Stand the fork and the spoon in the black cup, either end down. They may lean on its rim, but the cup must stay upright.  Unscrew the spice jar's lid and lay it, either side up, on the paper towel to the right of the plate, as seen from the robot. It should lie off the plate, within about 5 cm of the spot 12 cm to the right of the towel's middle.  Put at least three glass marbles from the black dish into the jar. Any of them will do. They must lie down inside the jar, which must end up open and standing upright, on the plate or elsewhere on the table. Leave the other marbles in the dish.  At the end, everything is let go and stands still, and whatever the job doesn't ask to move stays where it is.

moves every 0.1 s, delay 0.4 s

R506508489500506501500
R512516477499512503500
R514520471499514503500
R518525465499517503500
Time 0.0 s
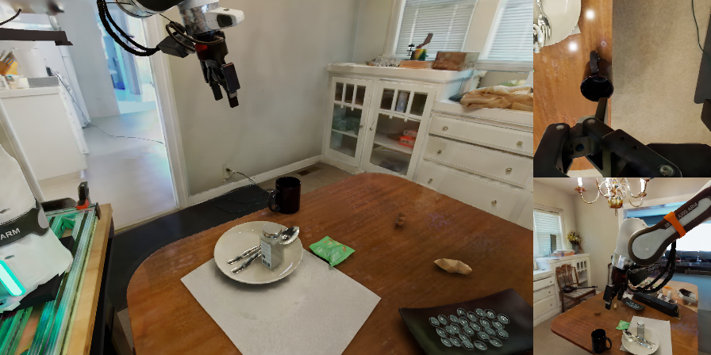C527 R477542428516597516444496583087e380438346

R519526463499518503500
R517524466499517503500
R517525465498518503500
R518525463498519503500
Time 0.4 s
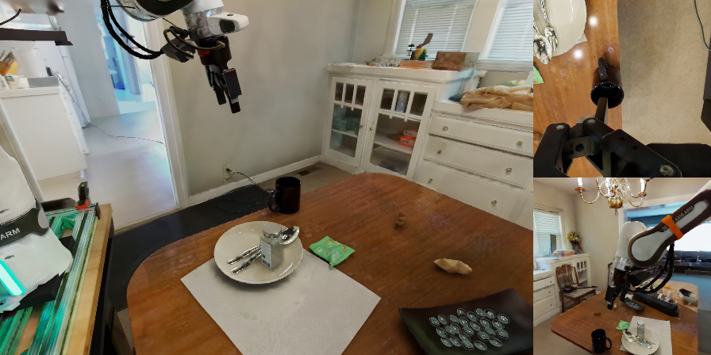C527 R480546422514598514454494589087e382437347

R516523466498517502500
R517524465498518502500
R518525463498519502500
R516524466498517502500
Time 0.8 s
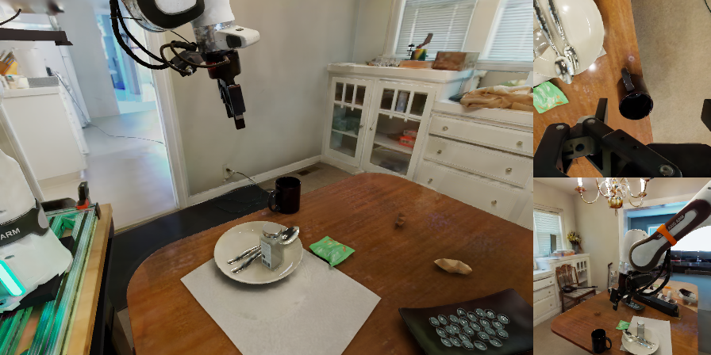C527 R484553413512599511468493595087e385437348

R517525465498518503500
R518526464498518503500
R517523467499517503500
R519524466499518503500
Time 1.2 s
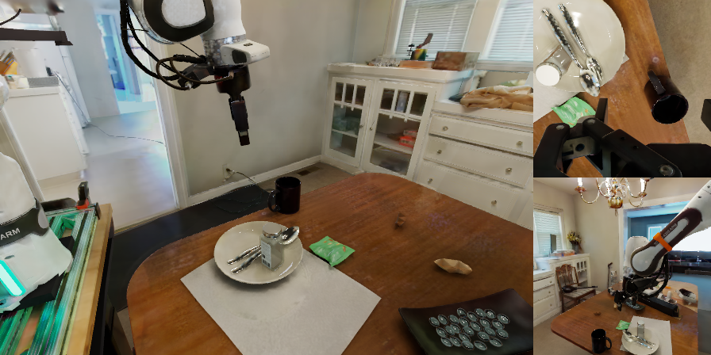C527 R489559403510599507486494599087e390438350

R520524465498519503500
R520522468498517503500
R521523467498517503500
R521523468498517503500
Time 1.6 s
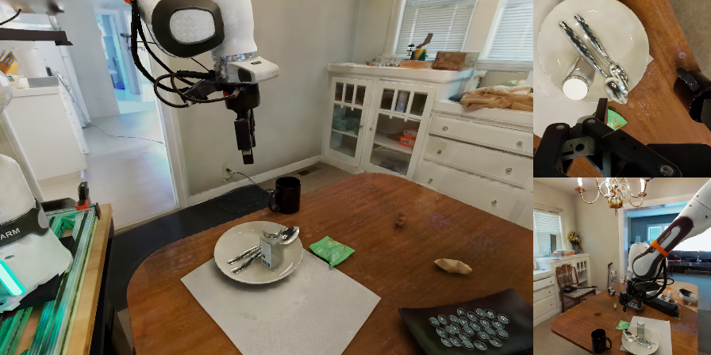C527 R494568392507600505505495600087e397438351

R520522470498517503500
R516516478498512502500
R515514482499510501500
R513511484499509501500
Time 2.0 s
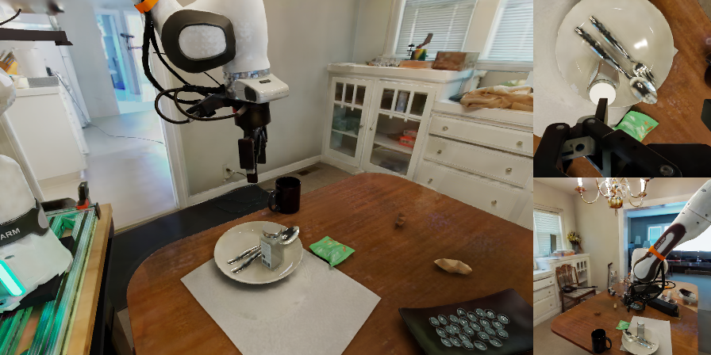C527 R498573383504600503520496598087e403439352

R512510484499509501500
R511509485499508501500
R509508486499507501500
R508507488499506501500
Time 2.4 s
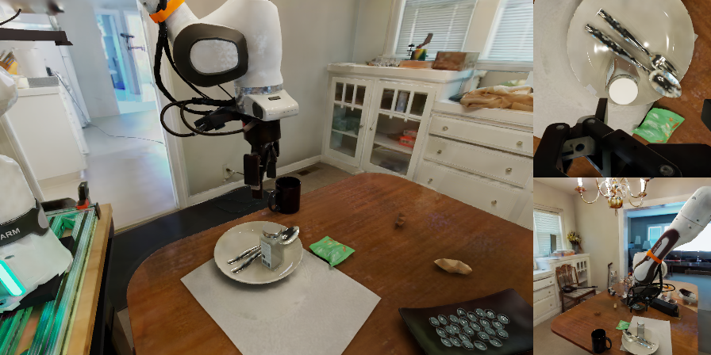C527 R501579377502600502532498595087e409441352

R508506489499506501500
R508506490499506500500
R507506490499506500500
R506504491499504500500
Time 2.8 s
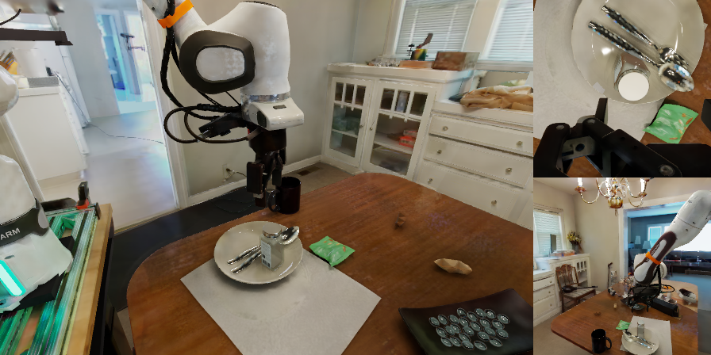C527 R503581373501600501539499592087e413442352

R505503493499503500500
R504501495
R503500496
R503500496
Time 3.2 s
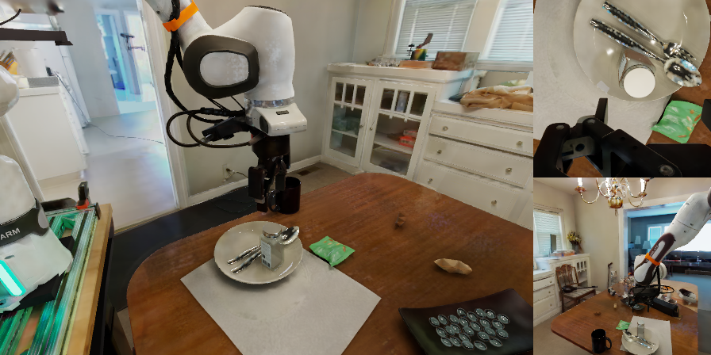C527 R505583371500600501543499590087e415443352

R503500496
R502500496
R502500497
hold
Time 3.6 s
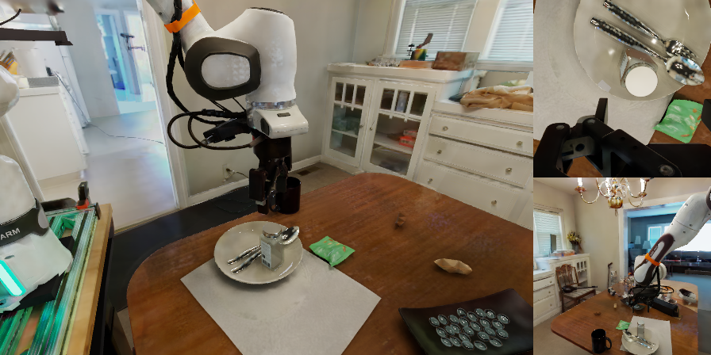C527 R505583370500600501544499590087e415443352

hold
hold
hold
R498513501500500500487
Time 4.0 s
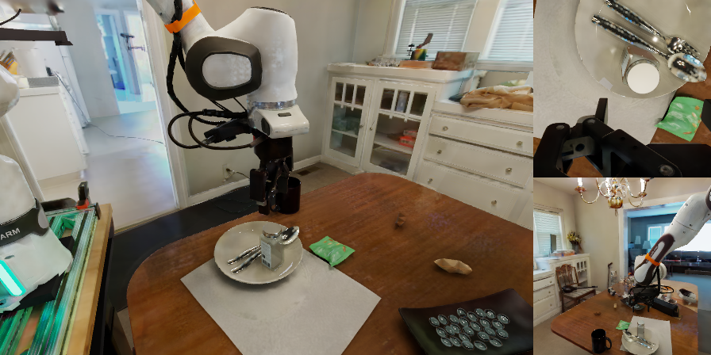C527 R506583369500600500545500589087e416443352

R496524501500500500487
R496527501500500500489
R494529502500500501490
R494526502500500500491
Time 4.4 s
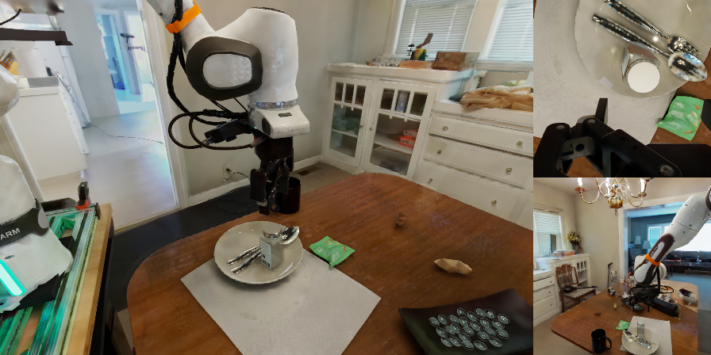C527 R506583369500600500545500589086e416443352

R495522502500500500493
R495517502
R495514502
R496511502
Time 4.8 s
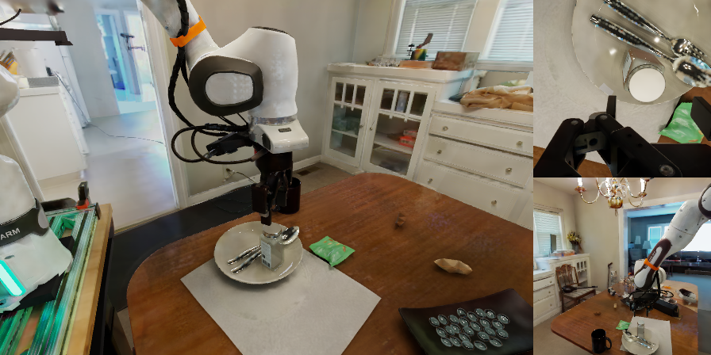C527 R506591369500600500545500589068e421445353

R496510503
R497509503
R497510502
R497507502
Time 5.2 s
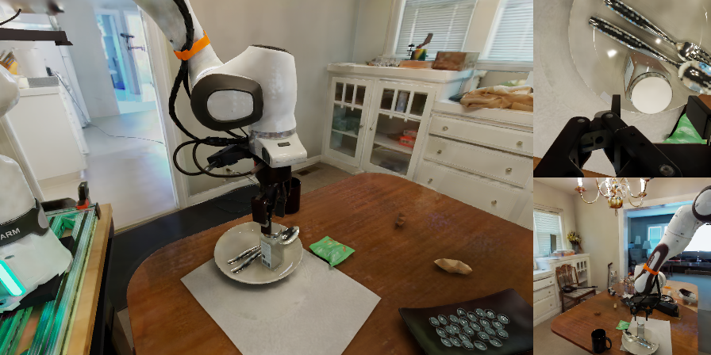C527 R505596369499600500545500589065e425448353

R497505502
R497502503
R498500503
R498499503
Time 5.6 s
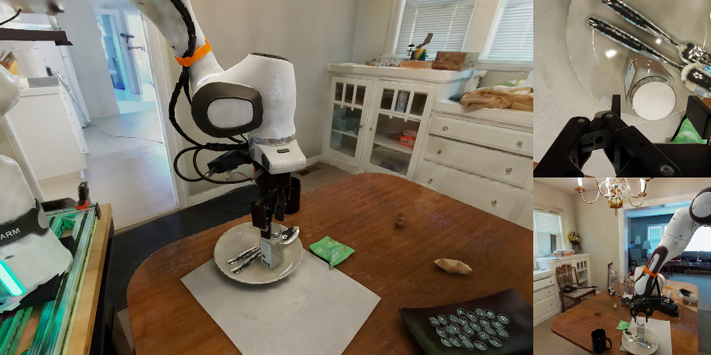C527 R505599369499600500545500589065e427449354

R498499503
R498499502
R498499501
R498500500
R498500499
R498500499
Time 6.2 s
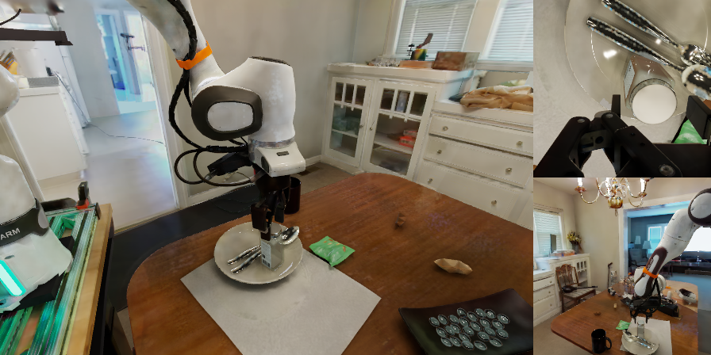C527 R505600370500600500545500589065e428449354

R498500499
R498499499
hold
hold
hold
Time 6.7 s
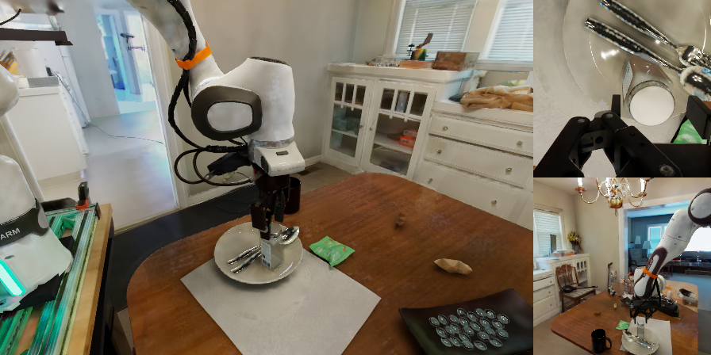C527 R505600370500600500545500589065e428449354

hold
hold
hold
hold
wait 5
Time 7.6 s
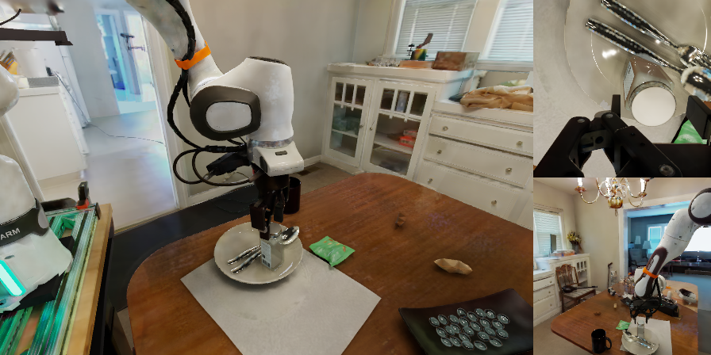C527 R504600370500600500545500589065e427449354

R500501500500500500460
R500501500500500500460
R500501500500500500460
R500501500500500500460
R500501500500500500460
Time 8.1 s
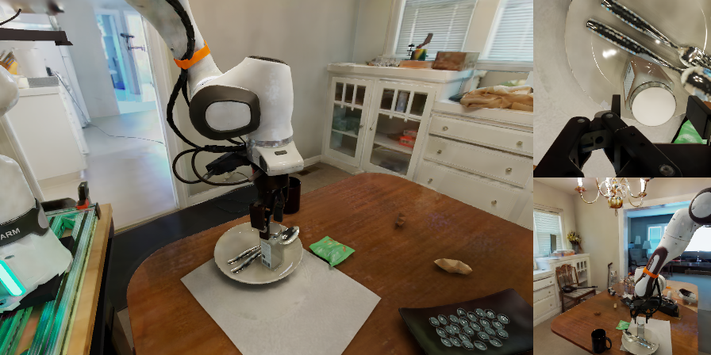C527 R504600370500600500545500589064e427449354

R500501500500500500460
R500501500500500500460
hold
R500501500500480500490
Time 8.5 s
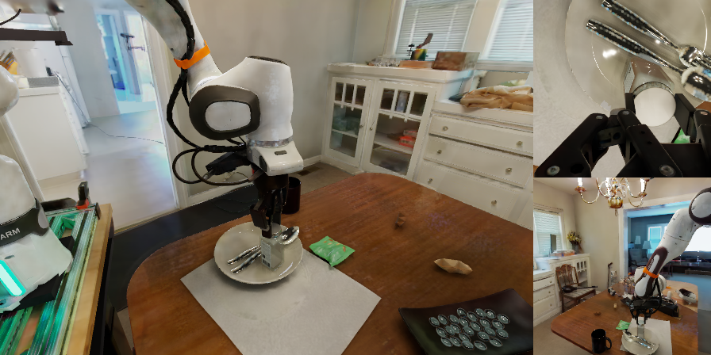C527 R504600370500600500545500589042e427449354

R500501500500460500490
R500501500500443500490
R501501500500436500490
R501501499501433500490
R501501499501431500490
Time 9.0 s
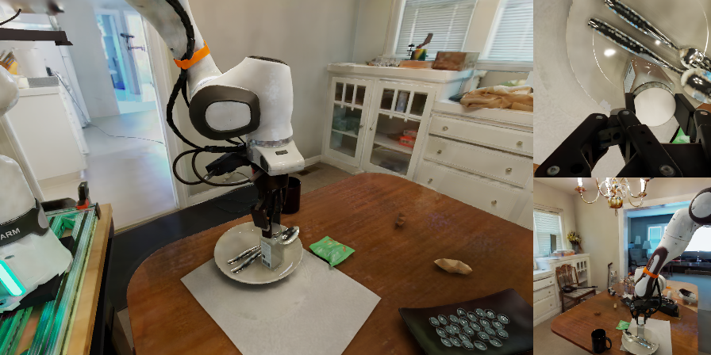C527 R504600370500600500537500593042e427449354

R501501499501431500490
R502501500501430500490
R502501500501430500490
R502502501501430501490
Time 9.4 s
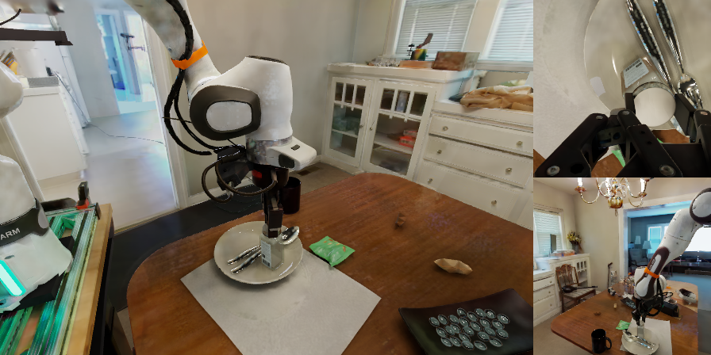C527 R504600370500600499476501597042e427449352

R502494500500451501490
R502486500500471501490
R502478500500486501490
R503471500500492501490
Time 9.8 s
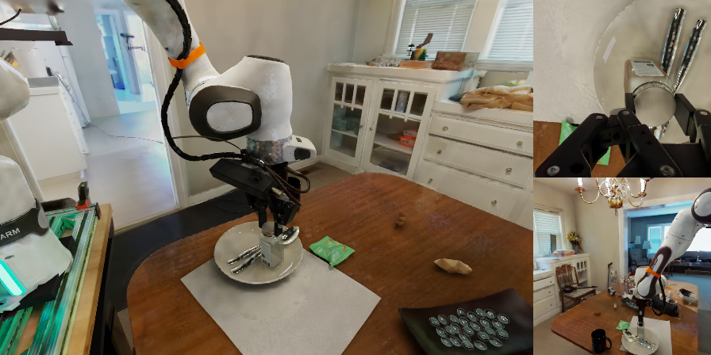C527 R504599370501600499419501559042e427449349

R502475500500495501490
R502481501501497501490
R501489501
R500494501
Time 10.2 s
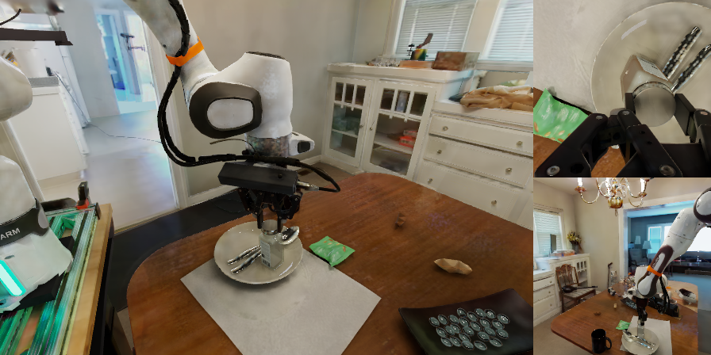C527 R504597370501600499405501532042e426448348

R500496500
R500496500
R501496500
R502496500
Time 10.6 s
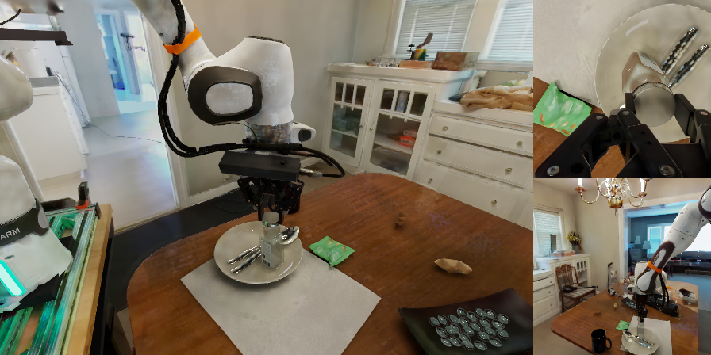C527 R504593370501600499405502530042e423446348

R502497501
R502498501
R502500501
hold
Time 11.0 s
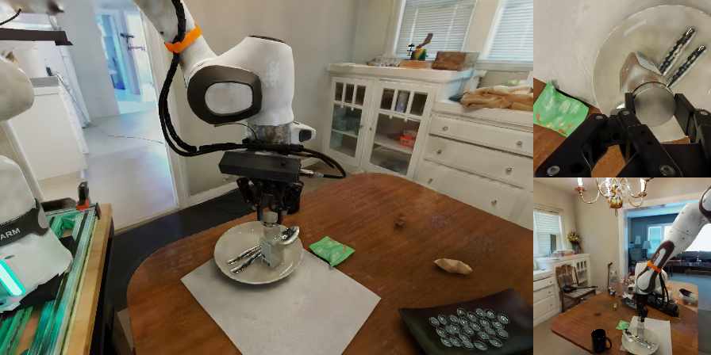C527 R504592370500600500404500529042e422446348

hold
hold
hold
hold
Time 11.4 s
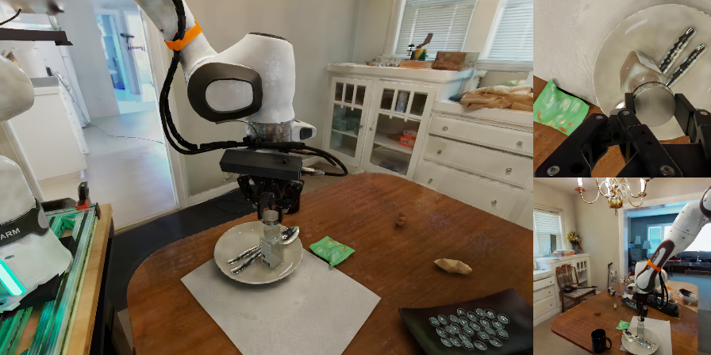C527 R504592370500600500404500529042e422446347

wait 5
R505502486500505500490
R510502472500510500490
R514503459500514500490
R511502467500512500490
R511507467500513500490
R511510468500513500490
R512513465500514500490
R514518461500514500490
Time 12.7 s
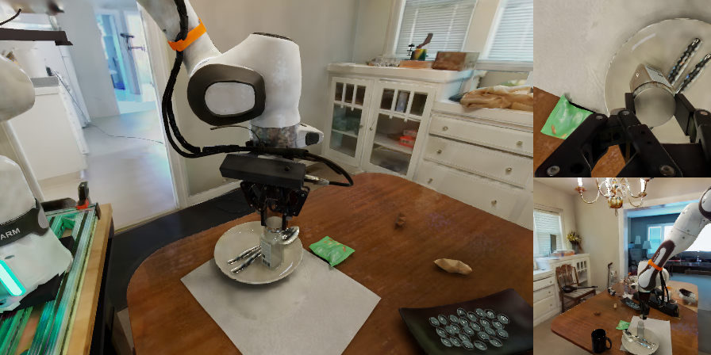C527 R506592362500600500407500536042e423446346

R515523461500514499490
R517527461500514499490
R517531464500513499490
R517534465500512498490
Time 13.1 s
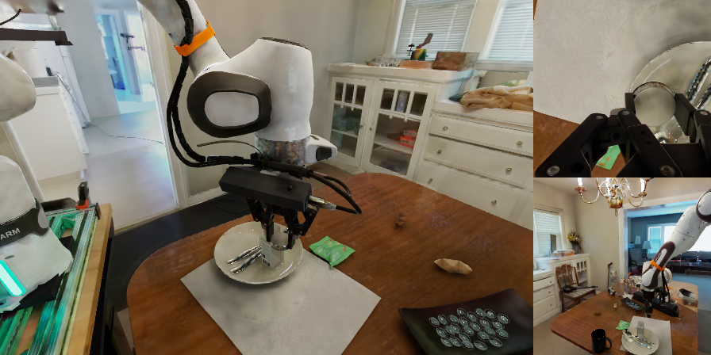C527 R509594351499600500411499546042e426448343

R518535466500511498490
R517538468499510498490
R516538471499509498490
R514533478499507498490
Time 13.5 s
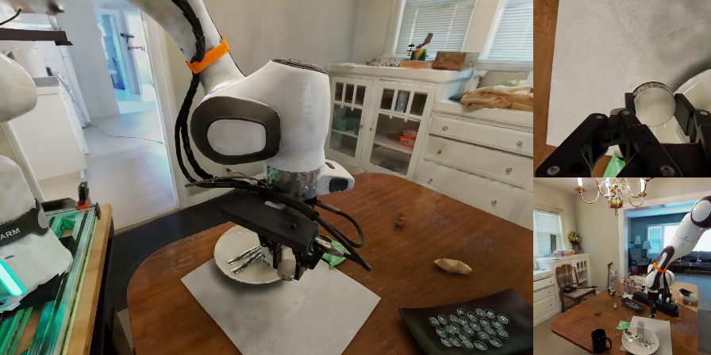C527 R512601339498600500418498557042e432452339

R511530485499506498490
R510526490499504498490
R508523493499504498490
R507518495499503498490
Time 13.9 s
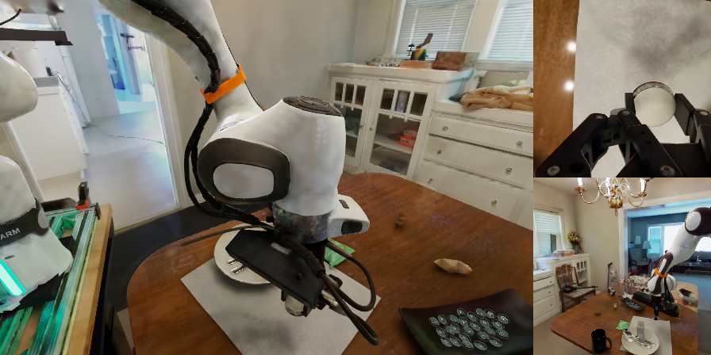C527 R515611329498600500423498564042e439458334

R506516496499502498490
R505513497499502498490
R504512498499501498490
R504512498499501498490
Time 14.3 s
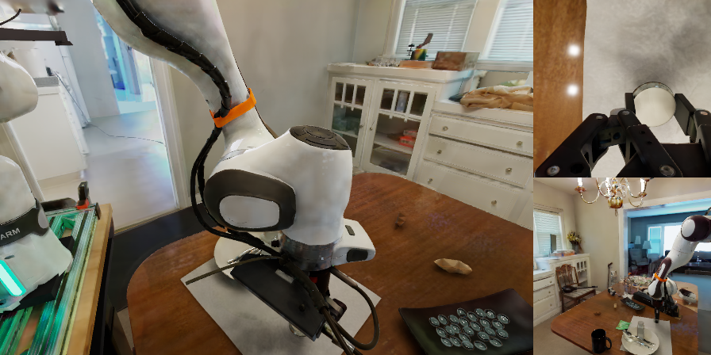C527 R516618326498600501425498566042e444464332

R504512498498501498490
R503512498498501498490
R503510498498501498490
R503507499498501498490
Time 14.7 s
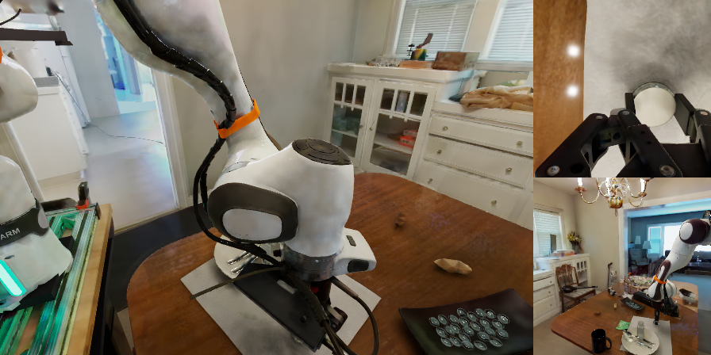C527 R517622326498600501426497567042e447466331

R503504499498501497490
R503502499498501497490
R503501499498501498490
hold
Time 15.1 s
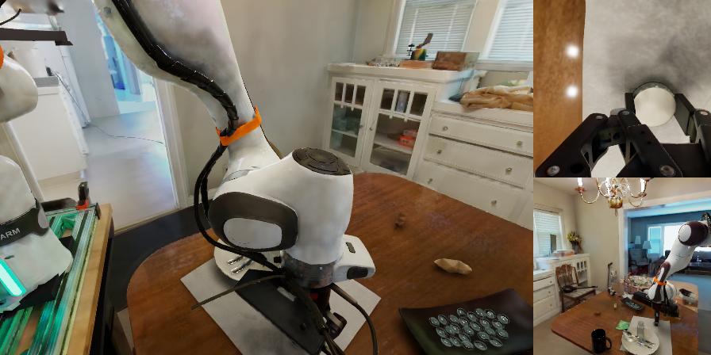C527 R517624325498600501426497567042e448468331

hold
hold
hold
hold
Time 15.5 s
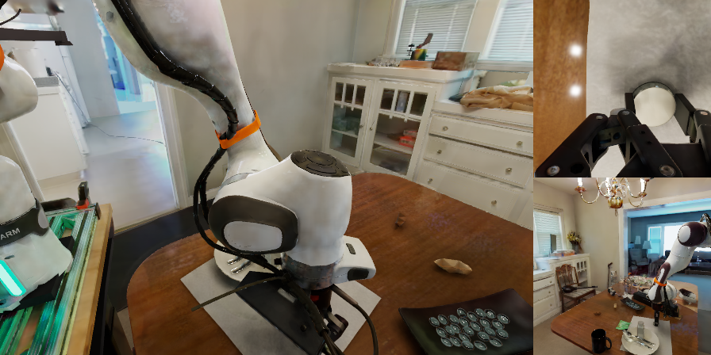C527 R518625325499600500426499568042e449469331

R498500500
R498500500
R498500500500500500528
R498500500500500500528
